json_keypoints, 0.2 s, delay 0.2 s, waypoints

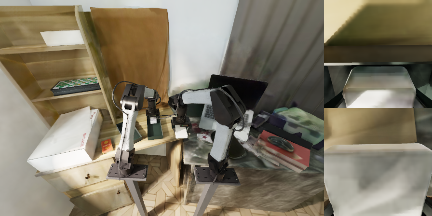R 229 -61 89, -1 -1 -100, 9 -100 1, 72. L 401 138 23, 1 0 -100, 19 -98 1, 49. Camera -323 7 652, 82 7 -57, 6 -100 -3
{"right": {"points": [229.9, -60.4, 209.3, 224.5, -15.6, 89.0, 232.9, -106.9, 89.6]}, "left": {"points": [400.5, 138.0, 142.8, 408.0, 103.5, 23.0, 394.8, 171.6, 22.6]}}

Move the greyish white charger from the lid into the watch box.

{"right": {"points": [232.7, -59.2, 223.3, 231.8, -14.6, 103.8, 239.5, -100.2, 102.8]}, "left": {"points": [399.7, 138.6, 134.0, 405.8, 106.5, 14.2, 393.3, 168.5, 13.7]}}
